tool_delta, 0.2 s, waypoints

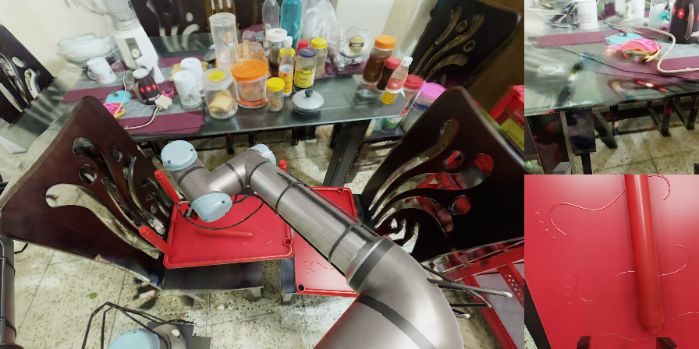R -231 664 358, -10 99 10, -25 7 -97, 51. L -703 472 356, 5 52 85, 100 2 -7, 87. Camera 909, -3 80 60, 100 3 0

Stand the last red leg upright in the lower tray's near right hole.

R529516489498544489500
